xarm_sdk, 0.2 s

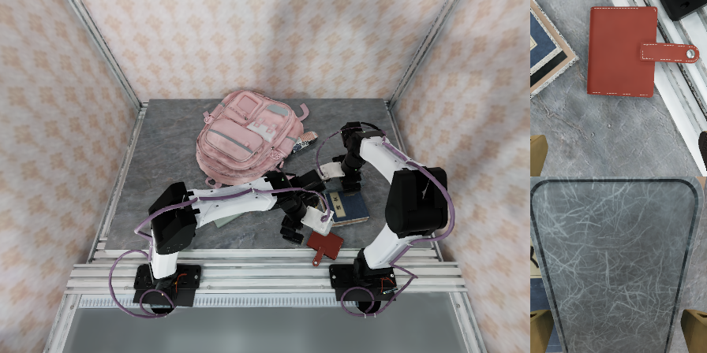R 317 -278 54, 5 -1 -100, 99 16 5, 81. L 135 -130 95, -13 -41 -90, -89 45 -7, 97. Camera -114 0 849, 49 0 -87, -1 -100 0
right.set_servo_cartesian([316.6, -278.1, 54.0, 177.0, 0.8, 99.4])
right.set_gripper_position(704)
left.set_servo_cartesian([135.3, -129.5, 95.0, -175.3, -25.0, -118.7])
left.set_gripper_position(843)

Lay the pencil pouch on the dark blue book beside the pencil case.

right.set_servo_cartesian([309.3, -277.9, 47.7, 180.3, 0.3, 99.4])
right.set_gripper_position(708)
left.set_servo_cartesian([131.3, -139.8, 99.4, -175.4, -27.9, -118.6])
left.set_gripper_position(848)
